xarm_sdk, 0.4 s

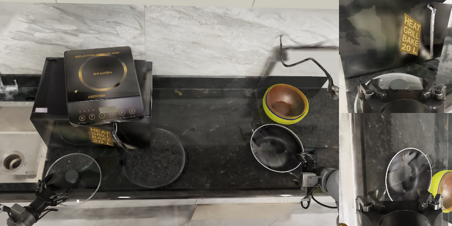R 438 -536 167, 53 3 -85, 85 -1 53, 86. L 443 323 75, 83 -46 -32, -47 -88 3, 87. Camera 3 -1 1250, 53 -6 -85, -3 -100 5
right.set_servo_cartesian([437.7, -536.1, 167.2, 148.2, -1.9, 90.5])
right.set_gripper_position(836)
left.set_servo_cartesian([443.1, 323.2, 74.9, 174.2, -71.2, -22.7])
left.set_gripper_position(839)

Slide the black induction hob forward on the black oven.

right.set_servo_cartesian([437.7, -536.1, 167.0, 148.2, -1.9, 90.5])
right.set_gripper_position(849)
left.set_servo_cartesian([449.8, 324.7, 86.6, 184.1, -72.7, -32.6])
left.set_gripper_position(849)
